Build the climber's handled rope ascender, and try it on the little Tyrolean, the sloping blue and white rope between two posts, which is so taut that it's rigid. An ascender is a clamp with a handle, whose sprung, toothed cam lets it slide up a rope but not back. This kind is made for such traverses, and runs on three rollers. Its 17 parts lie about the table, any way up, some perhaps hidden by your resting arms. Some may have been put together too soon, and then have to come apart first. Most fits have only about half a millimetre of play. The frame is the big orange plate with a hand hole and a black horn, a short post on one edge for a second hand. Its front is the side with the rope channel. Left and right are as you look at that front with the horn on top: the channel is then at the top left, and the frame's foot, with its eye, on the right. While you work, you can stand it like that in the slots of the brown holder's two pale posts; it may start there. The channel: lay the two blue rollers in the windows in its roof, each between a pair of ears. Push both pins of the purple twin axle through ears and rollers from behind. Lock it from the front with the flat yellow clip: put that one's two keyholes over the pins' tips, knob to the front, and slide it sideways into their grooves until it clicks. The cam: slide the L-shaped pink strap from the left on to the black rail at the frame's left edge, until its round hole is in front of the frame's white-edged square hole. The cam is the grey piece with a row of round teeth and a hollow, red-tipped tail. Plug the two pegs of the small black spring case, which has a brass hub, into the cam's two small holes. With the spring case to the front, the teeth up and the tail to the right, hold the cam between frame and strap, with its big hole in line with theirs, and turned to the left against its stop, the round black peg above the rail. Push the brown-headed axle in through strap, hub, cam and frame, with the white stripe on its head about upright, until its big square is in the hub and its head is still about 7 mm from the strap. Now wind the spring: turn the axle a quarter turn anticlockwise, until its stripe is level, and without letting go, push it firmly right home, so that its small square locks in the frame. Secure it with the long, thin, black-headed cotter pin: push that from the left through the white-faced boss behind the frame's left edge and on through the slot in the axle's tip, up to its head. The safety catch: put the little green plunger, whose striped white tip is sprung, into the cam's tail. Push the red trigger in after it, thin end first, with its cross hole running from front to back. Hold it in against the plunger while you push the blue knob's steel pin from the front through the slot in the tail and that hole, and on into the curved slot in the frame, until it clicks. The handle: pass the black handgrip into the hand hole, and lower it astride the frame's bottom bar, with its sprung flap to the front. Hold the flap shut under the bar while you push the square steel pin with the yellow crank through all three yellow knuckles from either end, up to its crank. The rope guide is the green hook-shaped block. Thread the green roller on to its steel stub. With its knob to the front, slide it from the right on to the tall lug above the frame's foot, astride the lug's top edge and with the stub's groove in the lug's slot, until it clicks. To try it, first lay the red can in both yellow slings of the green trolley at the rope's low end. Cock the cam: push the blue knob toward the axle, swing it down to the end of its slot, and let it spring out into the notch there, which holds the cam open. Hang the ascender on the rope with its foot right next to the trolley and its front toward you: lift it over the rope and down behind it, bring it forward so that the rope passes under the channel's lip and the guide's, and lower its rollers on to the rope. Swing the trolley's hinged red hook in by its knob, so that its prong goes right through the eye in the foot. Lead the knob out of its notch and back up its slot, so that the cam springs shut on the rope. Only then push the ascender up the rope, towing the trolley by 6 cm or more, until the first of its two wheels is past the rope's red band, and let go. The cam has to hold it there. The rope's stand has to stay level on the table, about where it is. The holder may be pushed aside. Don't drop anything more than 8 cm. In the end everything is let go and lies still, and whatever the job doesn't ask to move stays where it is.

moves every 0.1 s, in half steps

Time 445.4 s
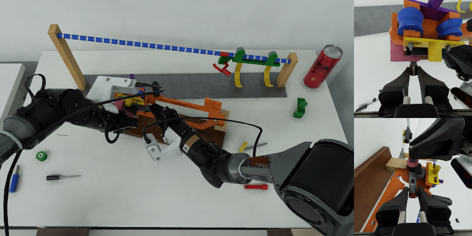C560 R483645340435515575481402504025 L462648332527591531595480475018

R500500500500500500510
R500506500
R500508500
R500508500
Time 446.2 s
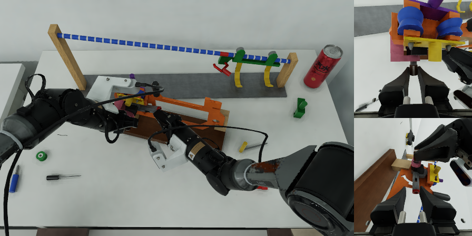C560 R486647335435518574479402505030 L462648332527591531595480475018

R531504465488502490500
R534494466489504488500
R539472463490504489500
R544456459493504490500
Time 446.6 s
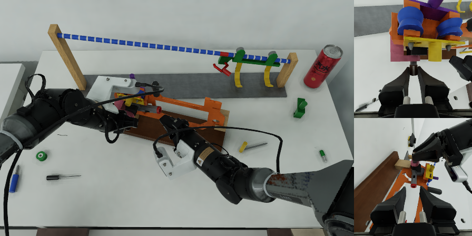C560 R491642328436524573476404510030 L462648332527591531595480475018

R552444466488506495500
R558440474487506498500
R570430490483512507500
R581424507481518512500
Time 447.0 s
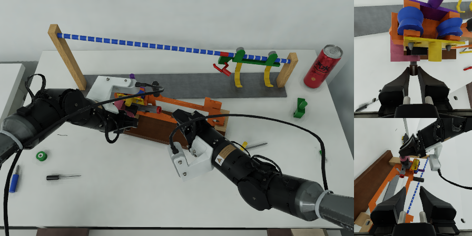C560 R500626324438524574480403515030 L462648332527591531595480475018

R593414518482524521500
R599404525480526526500
R604404522480528531500
R608410515480528531500
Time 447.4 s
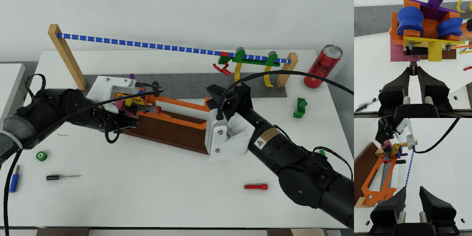C560 R517607326446520582500403524030 L462648332527591531595480475018

R604438504476528527500
R603462498471528522500
R597502491463530520500
R595532488456530519500
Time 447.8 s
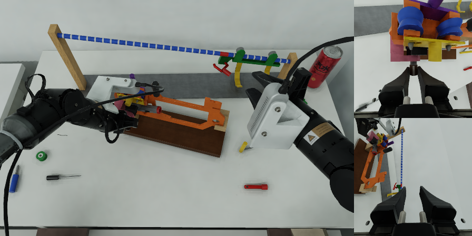C560 R534597323457522587518407533030 L462648332527591531595480475018

R588576487443534521500
R581606487435536518500
R576634485429540520500
R575656483425542517500
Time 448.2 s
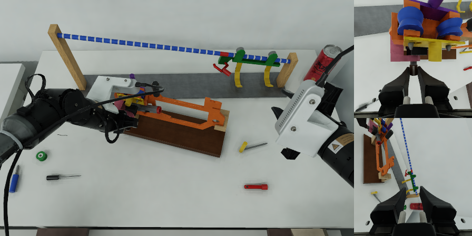C560 R548608319471543586537423551030 L462648332527591531595480475018

R568656480427542516500
R561646474432542513500
R550624476440536511500
R545610478448532509500
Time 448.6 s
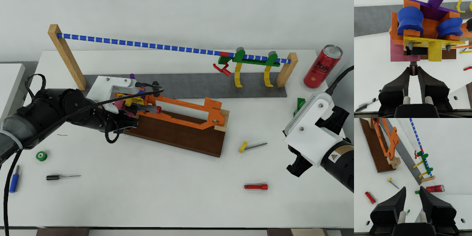C560 R558623315484562577555441559030 L462648332527591531595480475018

R534586487459526508500
R523572492467520506500
R513558495473512505500
R509550495478506501500
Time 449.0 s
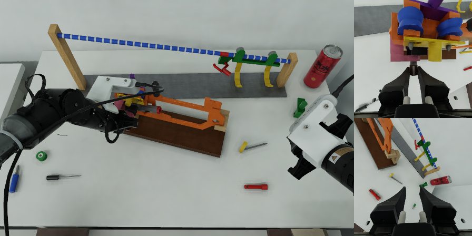C560 R561628314489567573563448557030 L462648332527591531595480475018

R504546495479504500500
R503544496479502500500
R501544497479502500500
R501544497479500500500
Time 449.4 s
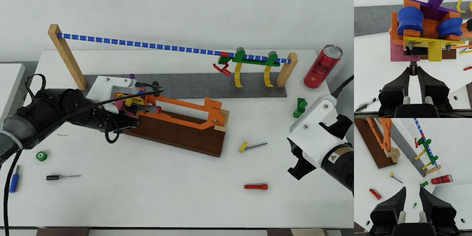C560 R561629314490568572564449558030 L462648332527591531595480475018

R501536497482500500500
R501524497488500499500
R499512498494500501500
R499506498
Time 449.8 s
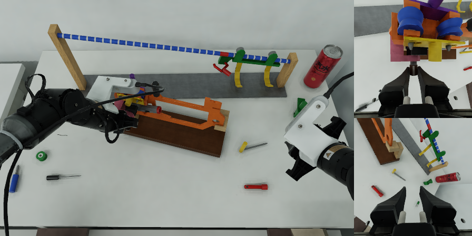C560 R562634314490574567563453562030 L462648332527591531595480475018

hold
hold
hold
hold
L499500498504502512490
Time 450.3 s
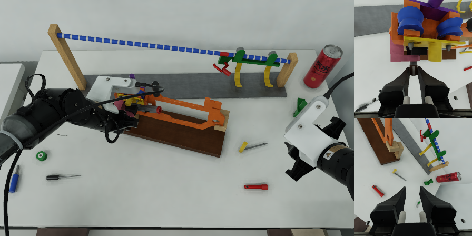C560 R562634313490574566563454562030 L462648332527591531595480475018

L500500496507504521490
L497500495508502528490
L495498487504500529490
L494496489505500527490
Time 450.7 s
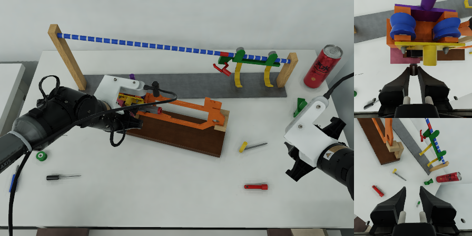C560 R562634313490574566563454562030 L463648333517592535596492474018

L495496491506500524490
L497496495504500516490
L496494497503498510490
L496494500501500506490
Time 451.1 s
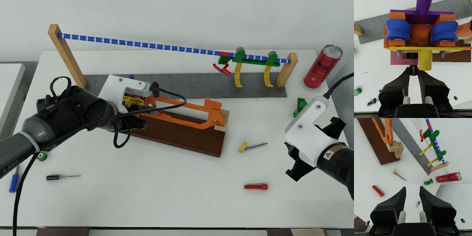C560 R562634313490574566563454562030 L463648334510592538597499476018

L494494501499500507490
L494494501499502507490
L495496503501502506490
L495498503501502506490
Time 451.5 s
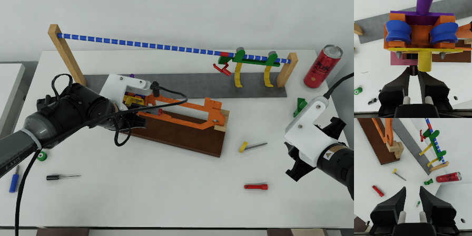C560 R562634313490574566563454562030 L463648334509593537597500476018

L495498503503502505490
L496498502503502505490
L496498500503502505490
L495498503503502505490
L496498502503502505490
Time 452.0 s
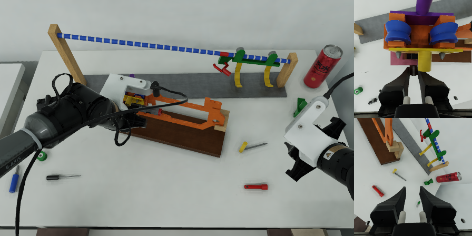C560 R562634313490574566563454562030 L463648334509593537597500476018

L496498502
L496498502
L496498502
L496498502
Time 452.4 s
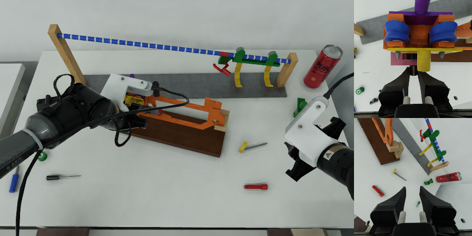C560 R562634313490574566563454562030 L463648334508593537597502475018

L496498502
hold
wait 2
L500498500500500500517
L500498500500502500517
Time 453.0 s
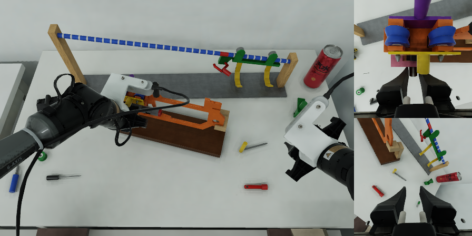C560 R562634313490574566563454562030 L463647335508592538597502475027

L499500498500500500512
L495504491
L495504491
L495504491
L492490481495500503500
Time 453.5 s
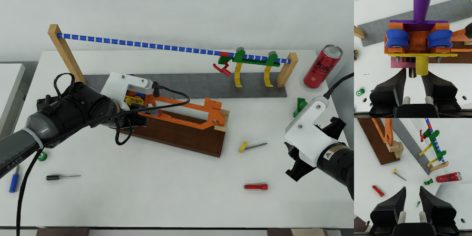C560 R562634313490574566563454562030 L464647336508592539597502475034

L490474472491500505500
L490462472493500504500
L493454474
L498450479498500501500
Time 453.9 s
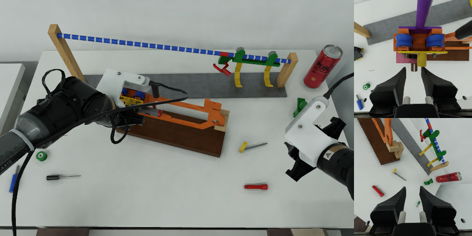C560 R562634313490574566563454562030 L462641333507592538597503475034

L502446478499500498500
L520438483505504493500
L535432486510508485500
L570430488518520475500
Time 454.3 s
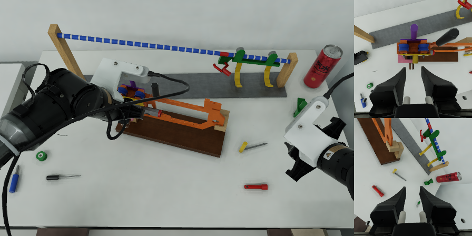C560 R562634313490574566563454562030 L465631333512590543596500473034

L598430489523530467500
L625440484527542461500
L639446476529548457500
L634458470529546460500
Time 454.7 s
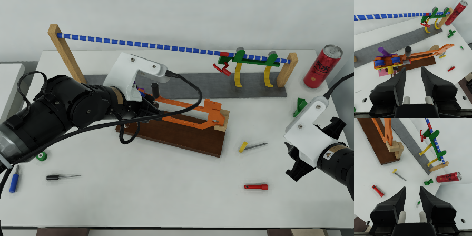C560 R562634313490574566563454562030 L483623331538578549587488452034

L624464469528540463500
L606466473529530464500
L595464479531524465500
L578466486532516467500
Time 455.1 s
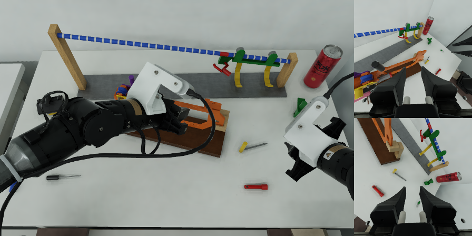C560 R562634313490574566563454562030 L500619327559563551574484434034

L566466492532510470500
L549472499532500474500
L536478504530494480500
L518490509528488485500
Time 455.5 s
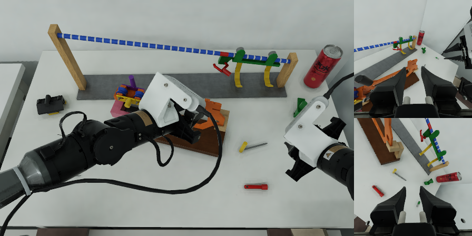C560 R562634313490574566563454562030 L507617326566546559570489430034

L507496512528484490500
L491502516529478496500
L479506520528472501500
L462516522527468508500
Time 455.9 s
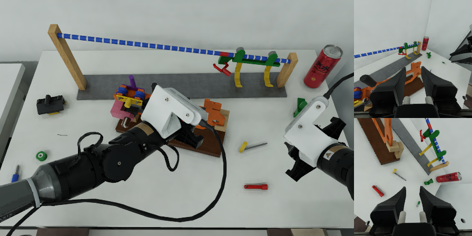C560 R562634313490574566563454562030 L506618328560535571577498436034

L451524519526468515500
L439532517524466524500
L431536511522466529500
L421540508520464537500
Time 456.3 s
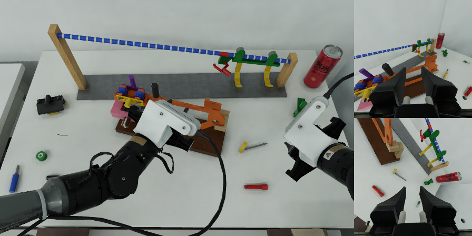C560 R562634313490574566563454562030 L495623330541532585586516452034

L412542504518462543500
L402544498517462550500
L394544493516462555500
L398546486511466560500
